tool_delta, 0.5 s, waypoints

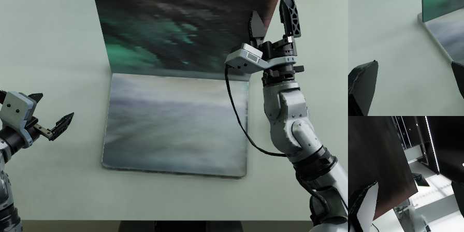R 163 458 291, -15 -21 97, 32 -93 -15, 79. L -258 606 152, 43 57 70, 86 -3 -50, 79. Camera 702, 0 98 21, 100 0 0

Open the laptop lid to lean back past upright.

R499507509498499502501 L500500500500500500501
